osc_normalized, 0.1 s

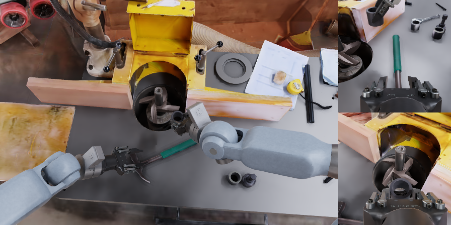R 526 43 150, 51 37 -78, 59 -81 0, 45. L 397 155 82, 35 -68 -65, -89 -45 0, 46. Camera 133 45 1064, 41 3 -91, 7 -100 0

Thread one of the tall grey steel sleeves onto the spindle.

[0.114, 0.095, 0.026, 0.004, -0.001, -0.044, 1.00, 0.000, 0.000, 0.000, 0.000, 0.000, 0.000, 0.12]
